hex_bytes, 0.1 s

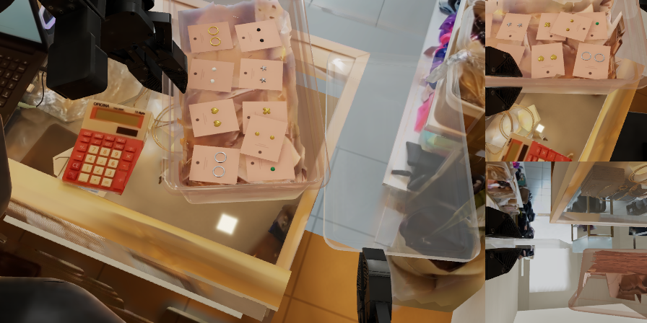R 170 618 157, 9 7 99, 1 -100 7, 12. L -85 536 373, 36 93 1, -93 36 -6, 12. Camera 731, 1 90 43, 100 -1 0

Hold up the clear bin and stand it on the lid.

800800800800800800FFF803804805800800800FFF
